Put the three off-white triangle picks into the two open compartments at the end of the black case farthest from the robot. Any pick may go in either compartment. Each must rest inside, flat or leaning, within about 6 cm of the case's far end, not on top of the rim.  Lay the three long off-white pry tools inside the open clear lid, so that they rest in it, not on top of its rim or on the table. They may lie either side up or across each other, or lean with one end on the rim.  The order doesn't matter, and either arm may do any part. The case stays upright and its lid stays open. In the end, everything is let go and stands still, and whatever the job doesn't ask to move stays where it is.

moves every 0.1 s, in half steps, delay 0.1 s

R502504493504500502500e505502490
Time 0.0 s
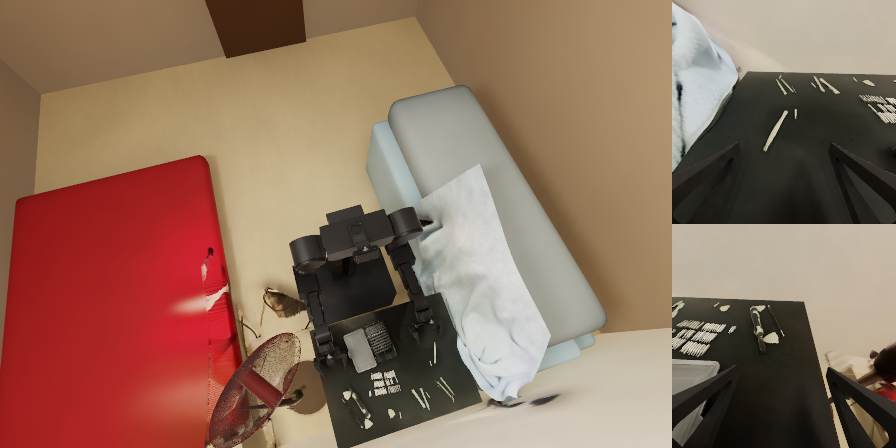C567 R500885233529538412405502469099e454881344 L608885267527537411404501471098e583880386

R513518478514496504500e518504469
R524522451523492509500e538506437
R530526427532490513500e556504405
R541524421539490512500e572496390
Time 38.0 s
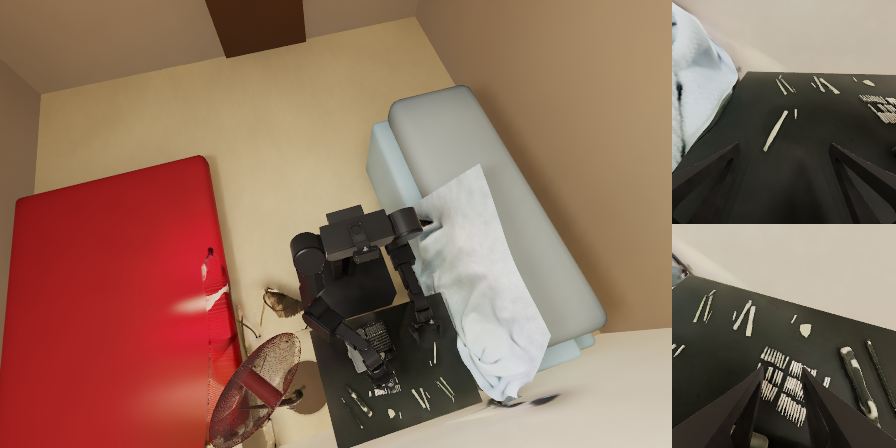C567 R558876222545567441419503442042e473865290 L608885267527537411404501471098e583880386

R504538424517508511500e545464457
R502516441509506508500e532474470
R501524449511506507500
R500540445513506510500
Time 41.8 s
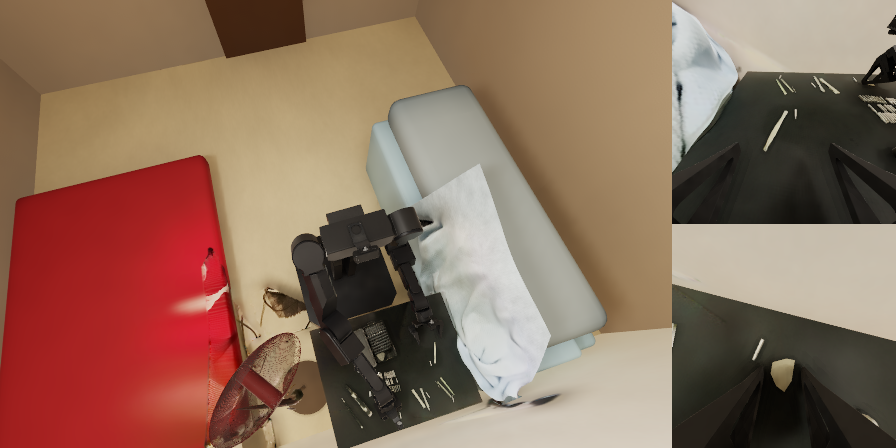C567 R562897194530583454414503449042e494843271 L608885267527537411404501471098e583880386

R497514505504502502495
R494512505503502500495
R493512504503500500495
R494510502503500500495e495498497
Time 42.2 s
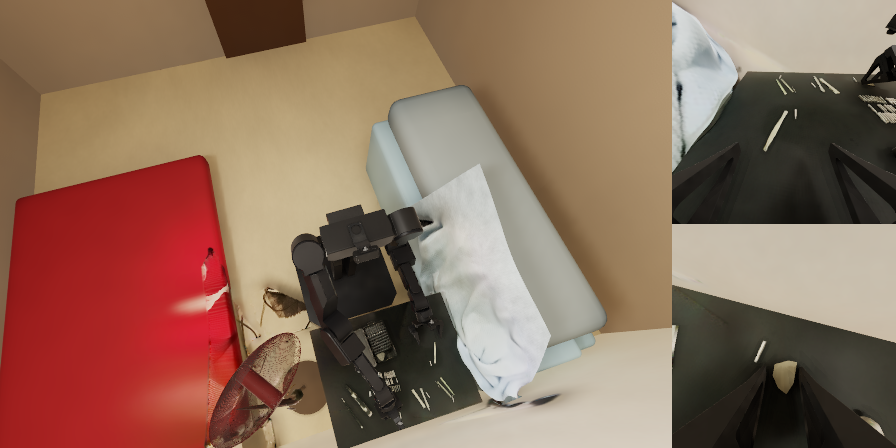C567 R563897194531583454414503448036e495842271 L608885267527537411404501471098e583880386

R491510502503502500495
R490508501500500503495
R491508502501500502495
R497508505501500502495
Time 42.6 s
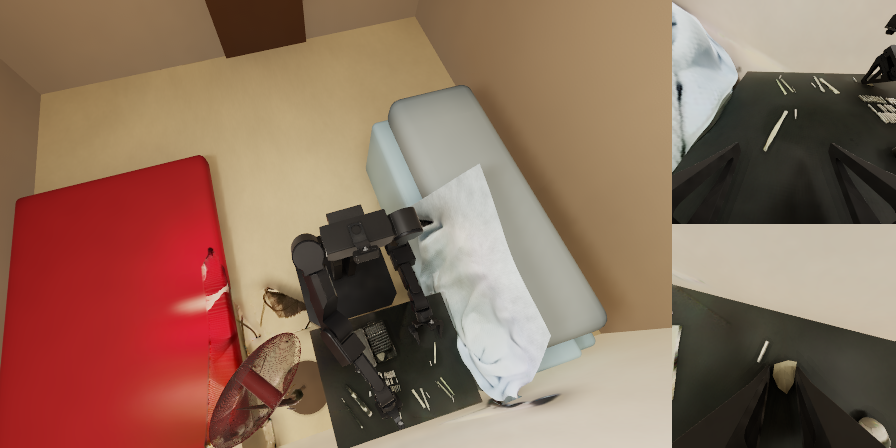C567 R564897195531583454415504448028e495841270 L608885267527537411404501471098e583880386

R498508504500500500495
R498508504500500500495
R497508505501500502495
R498508504501500502495
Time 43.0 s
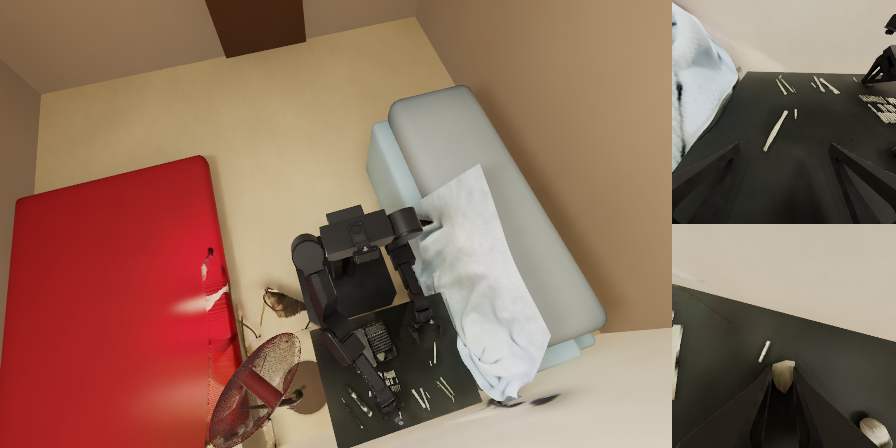C567 R564897195531583454415504448024e495842270 L608885267527537411404501471098e583880386

R498506504500500500495
R498508504501500502508
R498506504
R497496503
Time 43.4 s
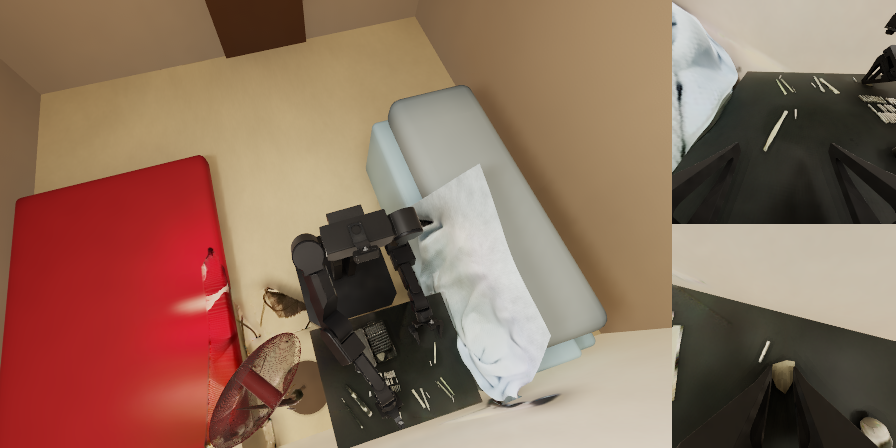C567 R564897195531583454414504448024e495842271 L608885267527537411404501471098e583880386

R498486501
R498468501
R497450497
R501426489495500497500
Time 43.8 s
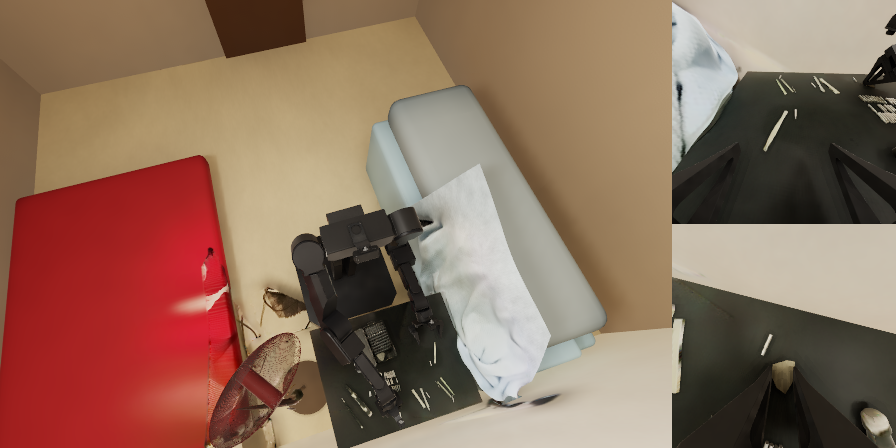C567 R563897197530585457414504449024e494843271 L608885267527537411404501471098e583880386

R504406481493500495500
R509424479492498494500
R507450481490498495500
R502466480493500498500
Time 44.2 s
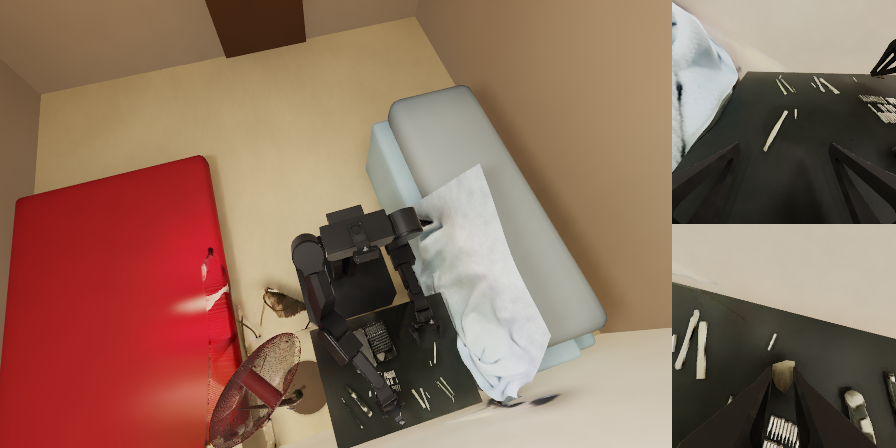C567 R563890198530585458415505448024e491843271 L608885267527537411404501471098e583880386

R500468482495502497500
R501470483
R501470483
R503472485
R500478487
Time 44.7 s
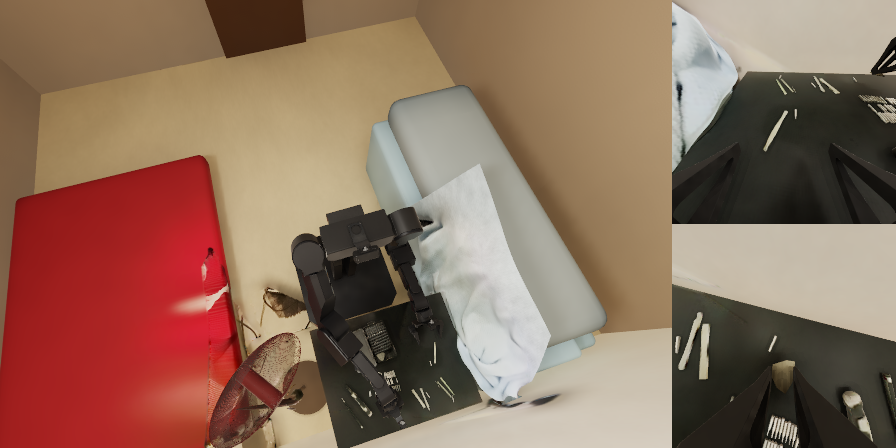C567 R563888198531585457415505448024e491843271 L608885267527537411404501471098e583880386

R500488494
hold
hold
hold
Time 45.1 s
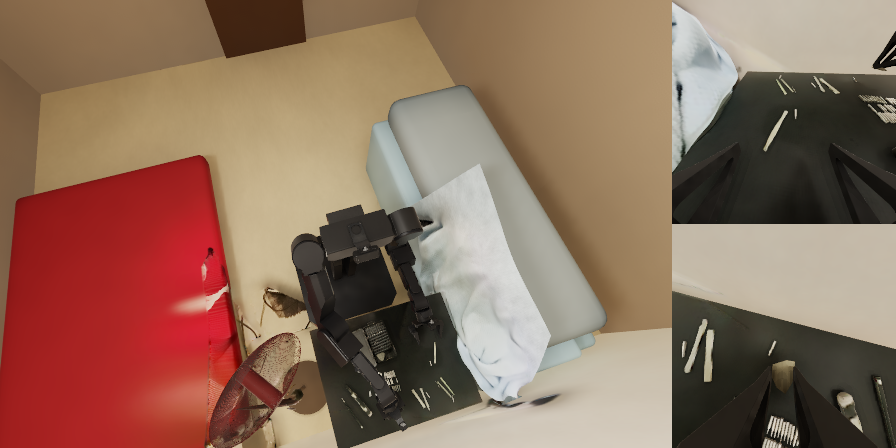C567 R564885196531584455415504448024e491842270 L608885267527537411404501471098e583880386

R501496526496498498500
R500492552493496495500
R506496579489492491500
R507502589489492491500
R511492590489490491500
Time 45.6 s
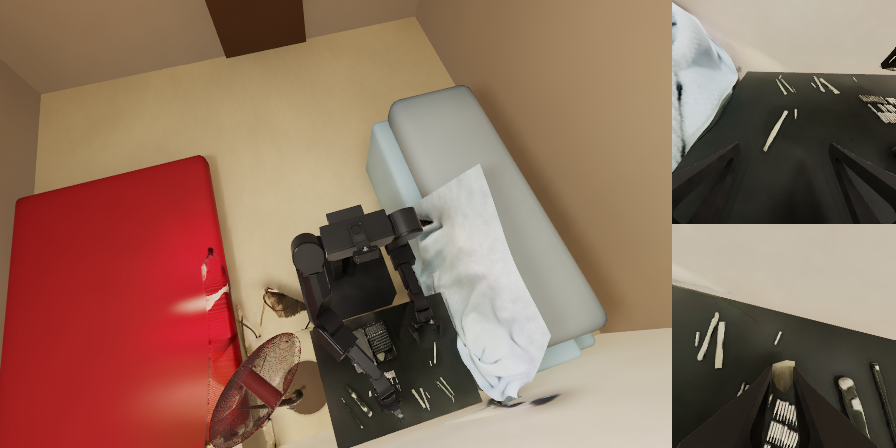C567 R562883204534580451415504448024e486850275 L608885267527537411404501471098e583880386

R512486555492492494500
R508484553492494494500
R504486564489496493500
R507492589489492491500
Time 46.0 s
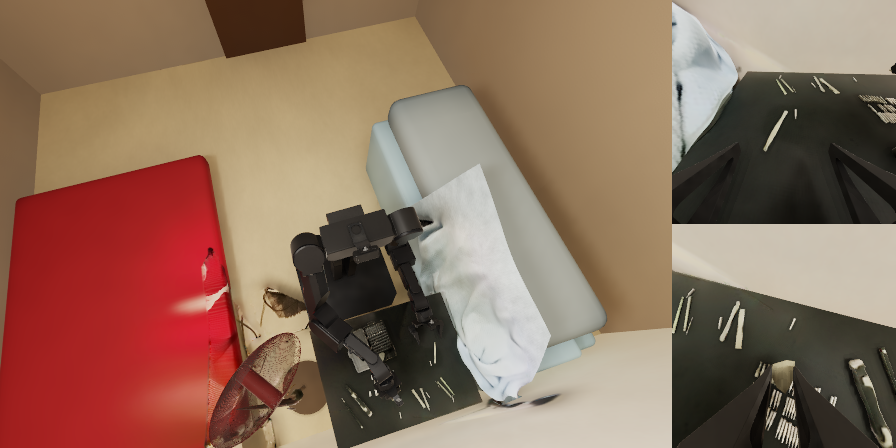C567 R563880214539575446416505445024e481858282 L608885267527537411404501471098e583880386

R507508567496492495500
R506498560493494495500
R503484560489494493500
R507488586489492491500
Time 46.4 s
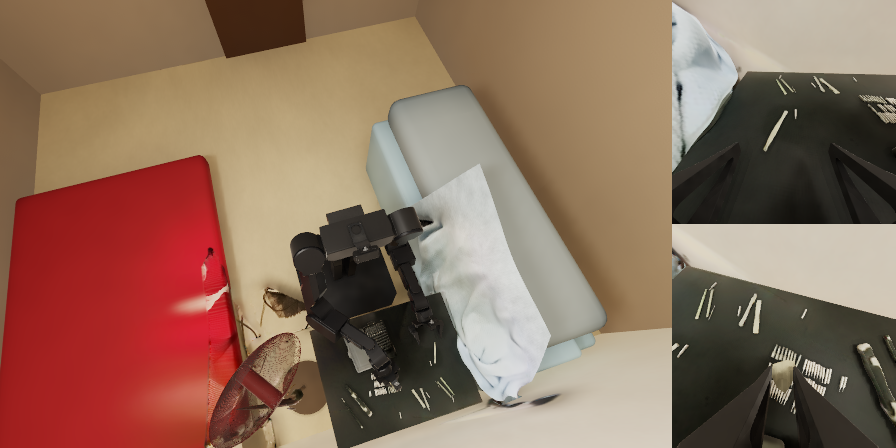C567 R563878226543570443418504443024e477864289 L608885267527537411404501471098e583880386

R506506566496494495500
R506500563496494495500
R504488564492494494500
R506488581491492492500
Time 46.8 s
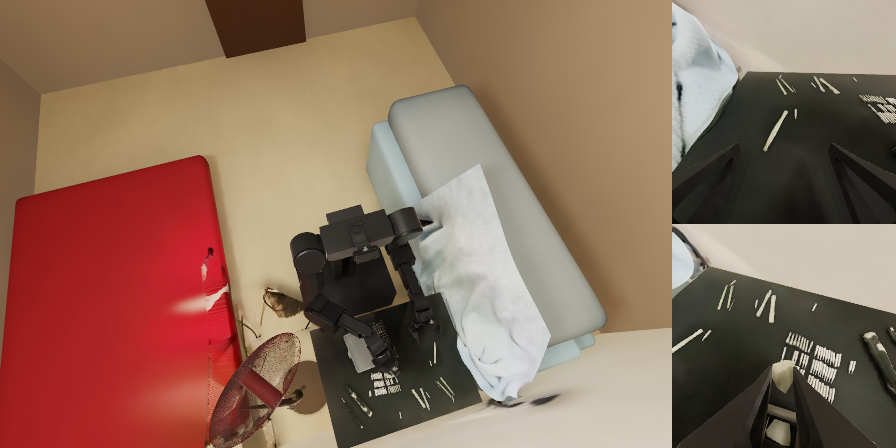C567 R563877237547565440420504441024e474869296 L608885267527537411404501471098e583880386

R504506567496494495500
R505508553496494495500
R502506543492496494500
R502510548492494494500
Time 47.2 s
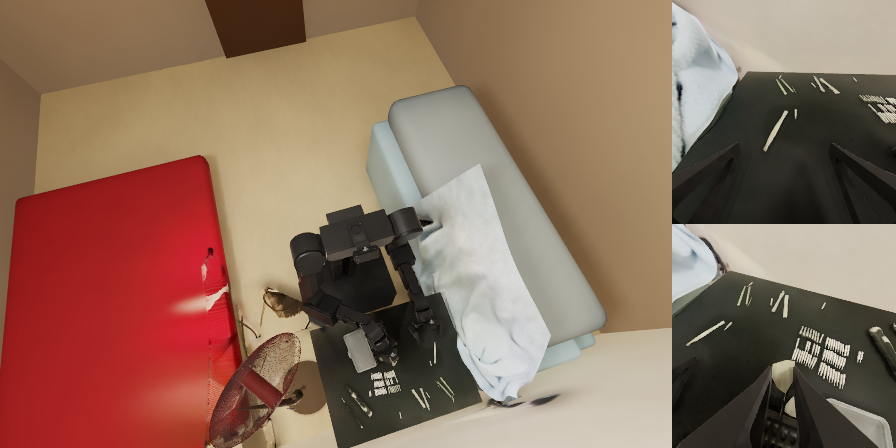C567 R564875247552559438422504438024e471873302 L608885267527537411404501471098e583880386

R500520550497494497500
R501512533
R504510517499498498500
R503516510
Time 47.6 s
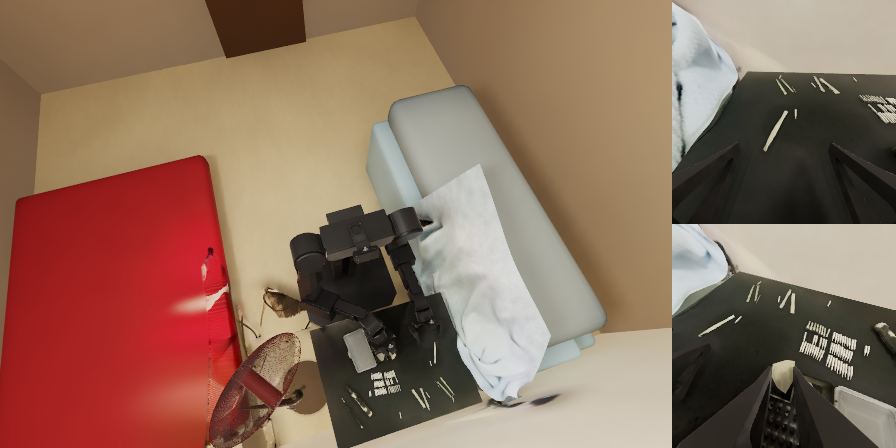C567 R564877253555556437423504436024e469875307 L608885267527537411404501471098e583880386

R502526512
R500532513501498502500
R501532510
R496540508
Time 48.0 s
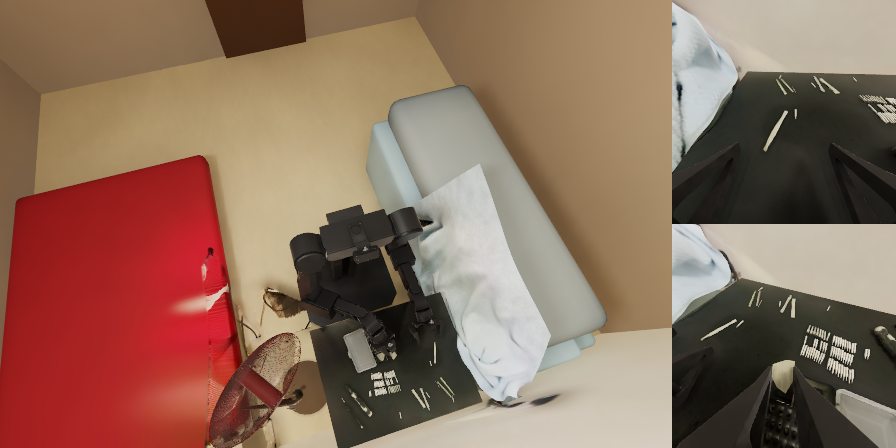C567 R564877253556552436423504436024e469875308 L608885267527537411404501471098e583880386

R499536508
R499528508
R502522509
R501520510
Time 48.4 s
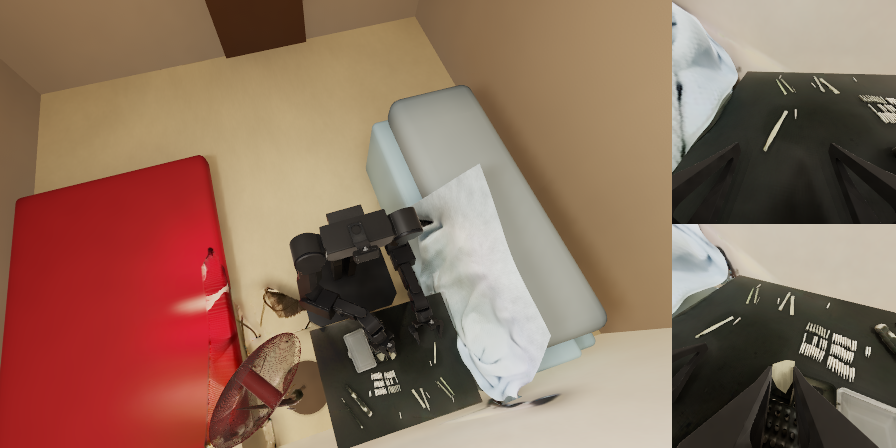C567 R564879253555552435423503437024e468875308 L608885267527537411404501471098e583880386

R501520510
R502520509
R501518507
R501510504
hold
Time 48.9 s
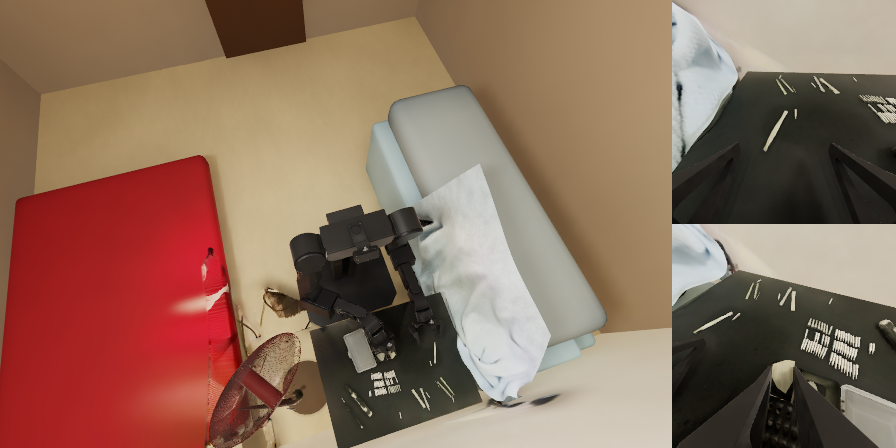C567 R564881254555554436423503436024e468876309 L608885267527537411404501471098e583880386

hold
hold
R501506502
R500510500
R500512500
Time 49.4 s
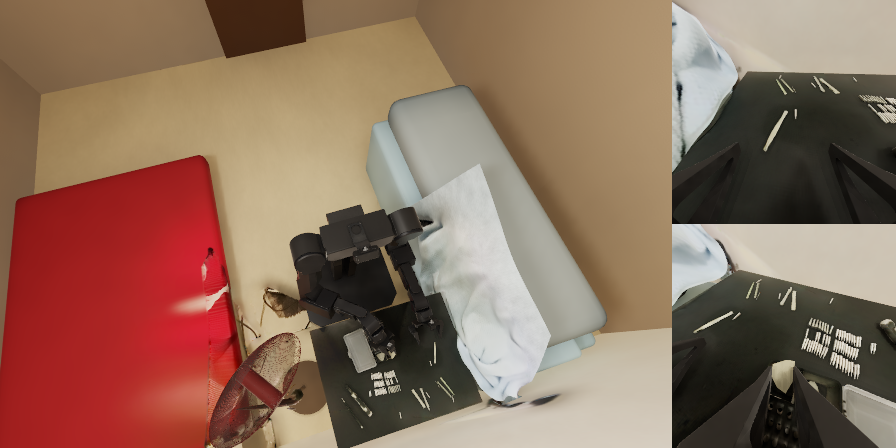C567 R564881254555554436423503436024e468876309 L608885267527537411404501471098e583880386

R500510500
R500504500499500498514
R498502501499500498510
R498502501500500500505
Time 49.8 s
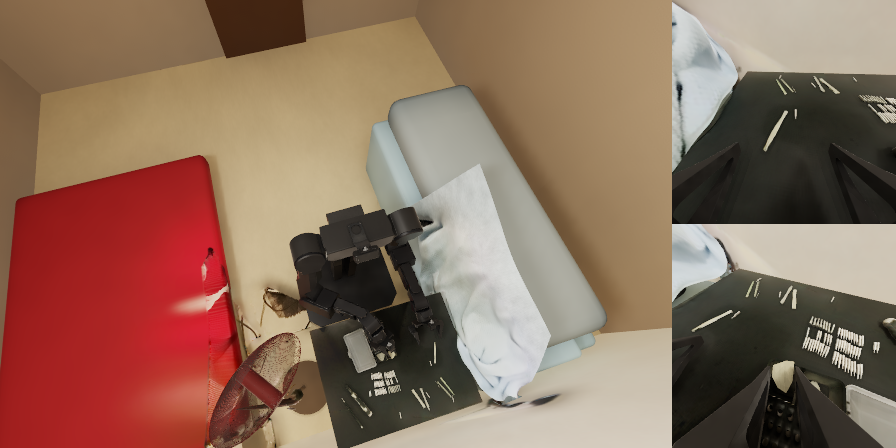C567 R564883254556553436423504436027e468876310 L608885267527537411404501471098e583880386

hold
hold
hold
hold
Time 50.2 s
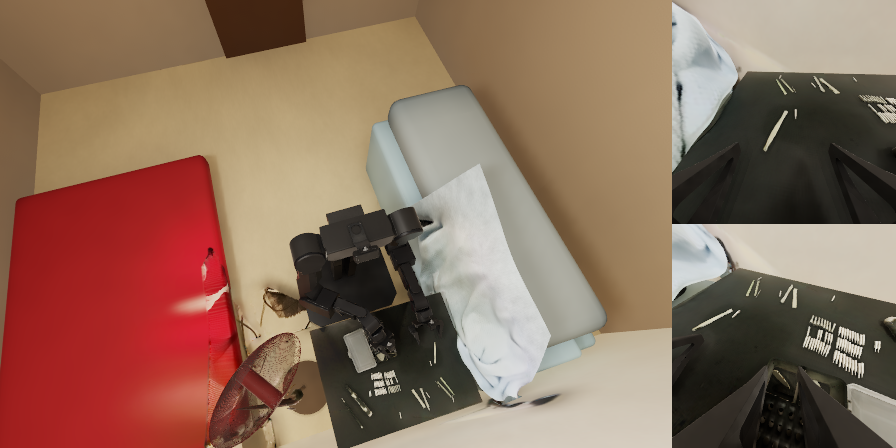C567 R564883254556553436423504436033e468876310 L608885267527537411404501471098e583880386

hold
R499494498
R499488498
R500466497
R500448497
R505420496496498495500
R508404491493498495500
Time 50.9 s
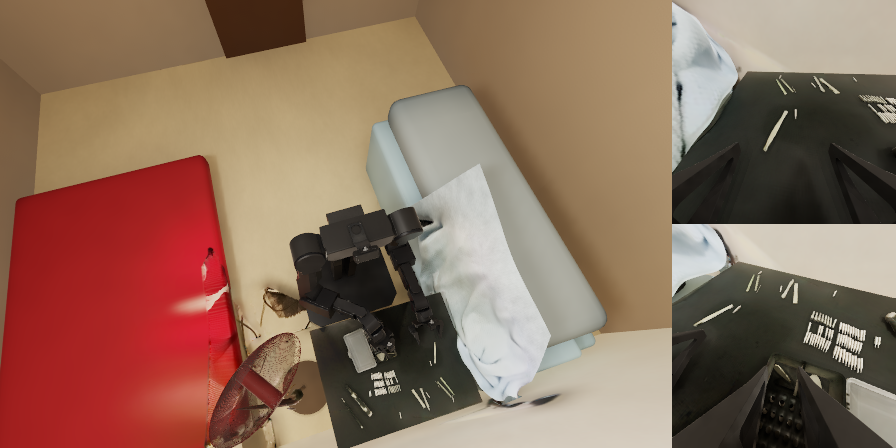C567 R563882255554557439424504436033e468876309 L608885267527537411404501471098e583880386

R507424489492500494500
R508454494494500492500
R504480499
R504484499
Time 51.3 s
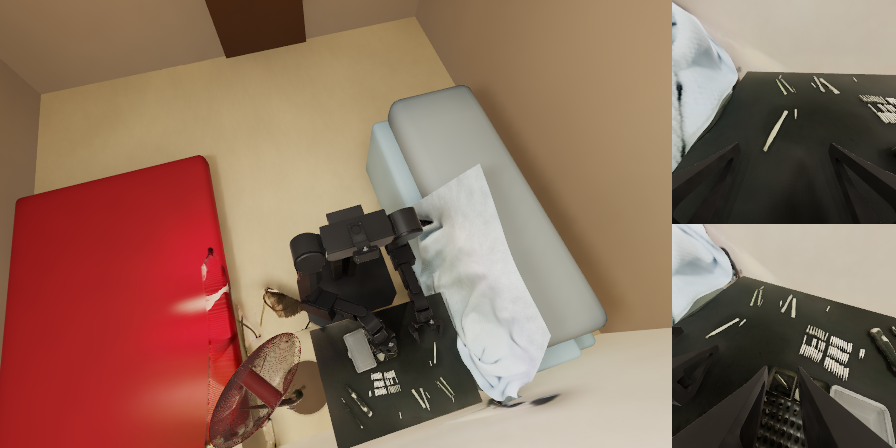C567 R563873254555555438424503435033e469874306 L608885267527537411404501471098e583880386

R504484499
R503484500
R503486500
R503490500
R502496499
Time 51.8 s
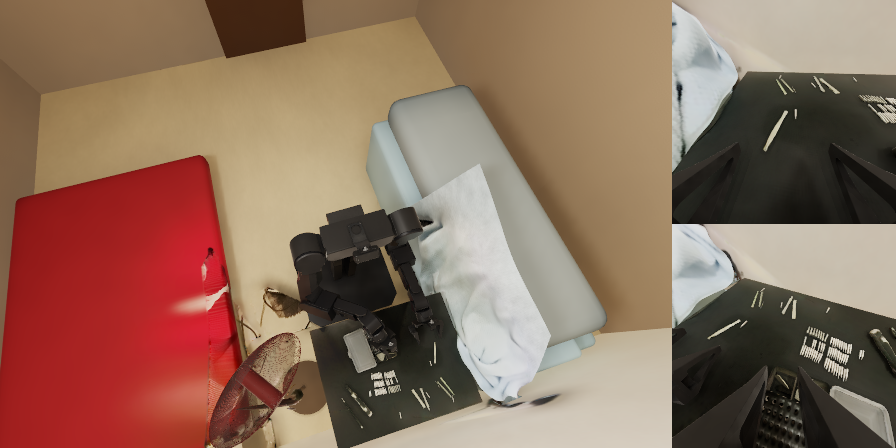C567 R564872254556555437424503435033e469874306 L608885267527537411404501471098e583880386

hold
R494496492500502500500e500500503
R480492473499508498500e498504507
R454488445500516497500e496508517
R427490423502524496500e493512526
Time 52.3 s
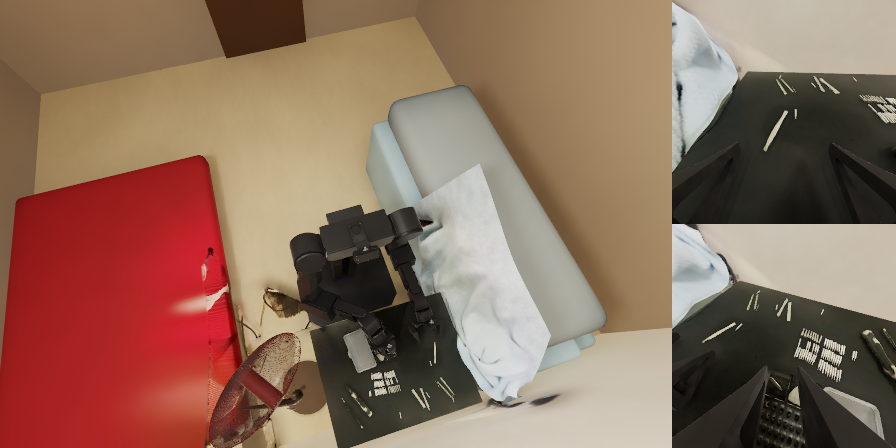C567 R561870250554553435422503438033e468875306 L608885267527537411404501471098e583880386

R402498412502532496500e494516539
R380508410503536497500e493518548
R361520413507538499500e494518549
R346530423508538501500e496516551
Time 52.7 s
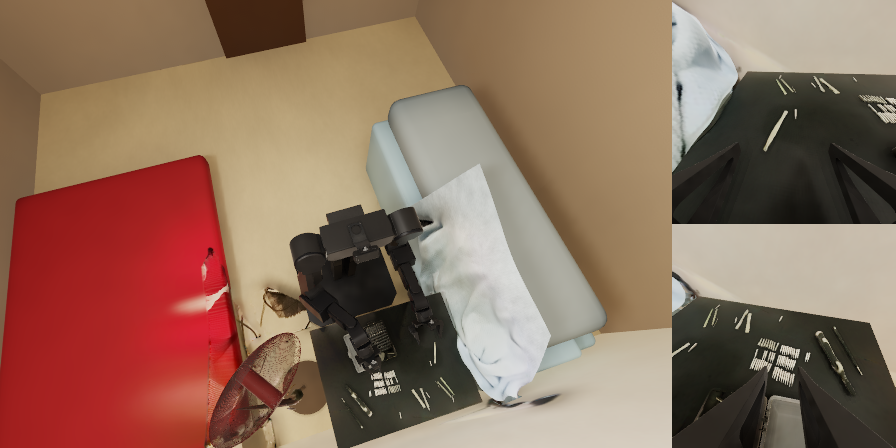C567 R541867233541551424411504455033e467877312 L608885267527537411404501471098e583880386

R341538438510538502500e497516552
R349548457513534502500e499514551
R369552475513528502500e501512544
R397548487513524502500e501508536
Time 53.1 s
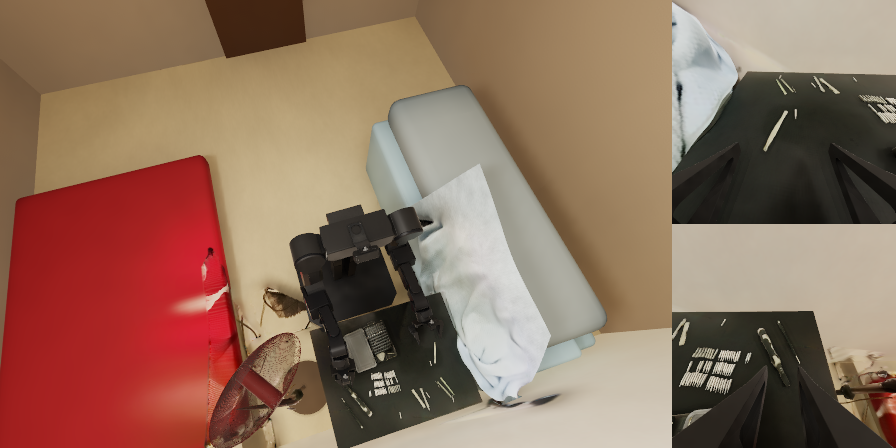C567 R511871221521554418403503477033e466879320 L608885267527537411404501471098e583880386

R438540498511514501500e502506524
R479528502507504499500e504504515
R497520505
R504520507
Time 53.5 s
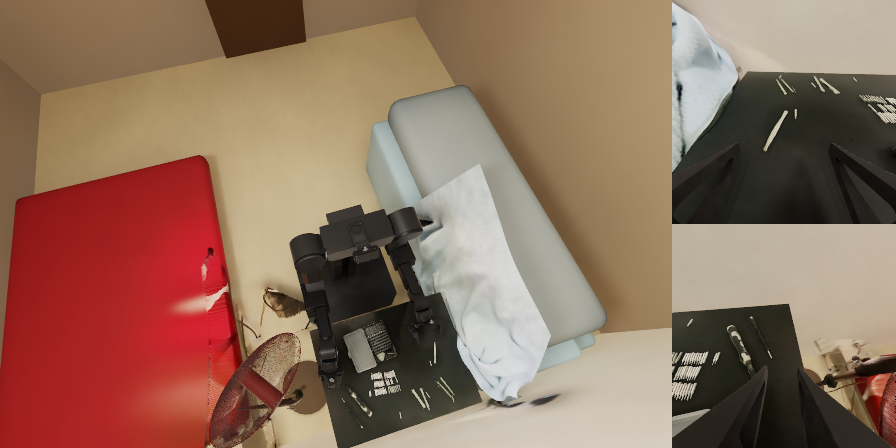C567 R499874219514556418401503485033e465880324 L608885267527537411404501471098e583880386

R504520507
R504518505
R504518505
R503516503
R500512503
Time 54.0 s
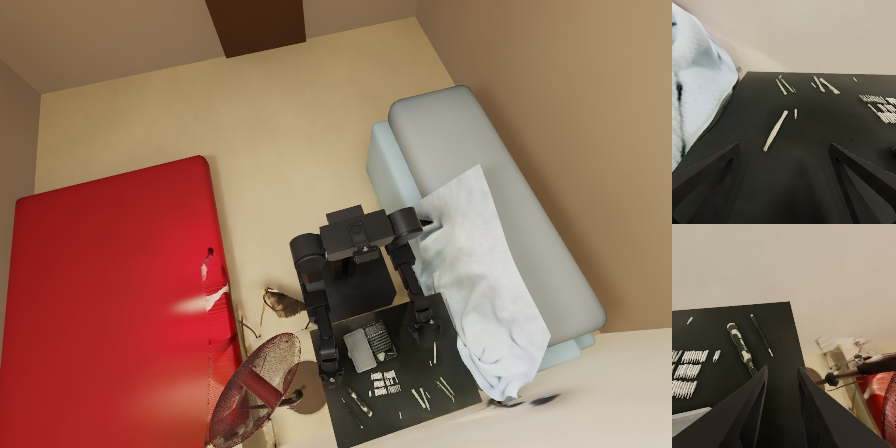C567 R500875220514557419401503485033e466880324 L608885267527537411404501471098e583880386

R500506503
hold
hold
hold
